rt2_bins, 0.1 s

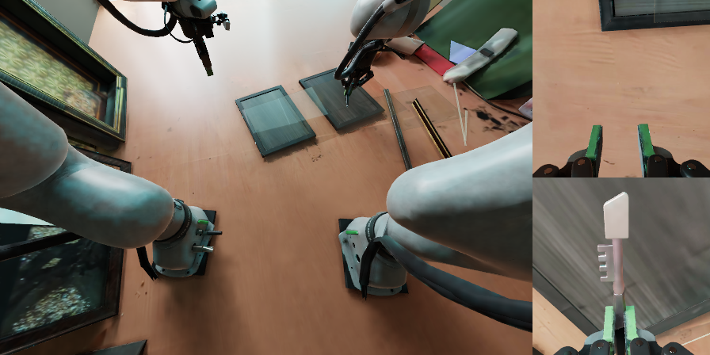R 591 -283 92, -11 2 -99, -8 -100 -1, 12. L 559 287 202, 0 0 -100, -90 -43 0, 34. Camera -61 6 600, 41 6 -91, 7 -100 -3

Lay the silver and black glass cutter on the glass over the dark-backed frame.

0 135 128 125 129 128 130 255 128 128 128 128 128 128 159
